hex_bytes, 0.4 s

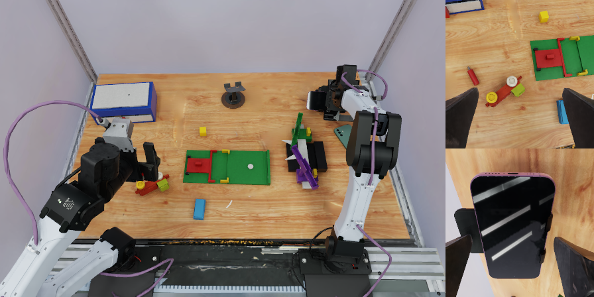R 375 884 743, 30 79 54, -12 59 -80, 90. L -231 700 405, 19 46 87, 98 -7 -17, 90. Camera 958, -2 85 52, 100 2 0

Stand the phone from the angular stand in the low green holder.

80A7F17F780080080075980080080080080080001D
